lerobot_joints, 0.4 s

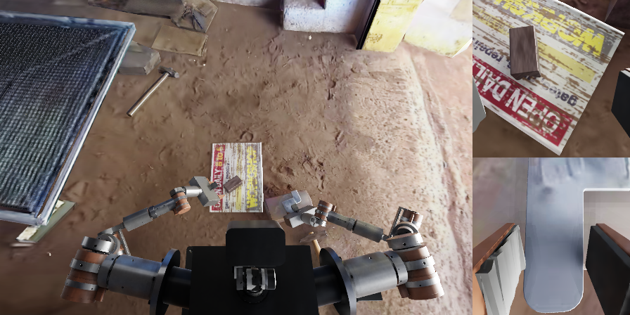R joints -78 57 37 -102 10 60 46, 363 -241 122, 44 20 -87, 40 -92 -1, 36. L joints -98 -72 142 -101 -12 50 -9, 456 137 208, 35 -54 -76, -85 -53 -1, 72. Camera -118 30 1543, 50 1 -87, -1 -100 -1
{"right_j1.pos": -77.6, "right_j2.pos": 57.2, "right_j3.pos": 37.4, "right_j4.pos": -102.4, "right_j5.pos": 10.3, "right_j6.pos": 60.4, "right_j7.pos": 46.3, "right_grip.pos": 49, "left_j1.pos": -98.0, "left_j2.pos": -72.2, "left_j3.pos": 141.7, "left_j4.pos": -100.8, "left_j5.pos": -12.0, "left_j6.pos": 50.0, "left_j7.pos": -8.7, "left_grip.pos": 100}

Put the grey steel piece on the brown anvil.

{"right_j1.pos": -77.5, "right_j2.pos": 57.2, "right_j3.pos": 37.3, "right_j4.pos": -101.9, "right_j5.pos": 10.3, "right_j6.pos": 59.7, "right_j7.pos": 45.9, "right_grip.pos": 0, "left_j1.pos": -98.0, "left_j2.pos": -72.2, "left_j3.pos": 141.7, "left_j4.pos": -100.8, "left_j5.pos": -12.0, "left_j6.pos": 50.0, "left_j7.pos": -8.7, "left_grip.pos": 100}
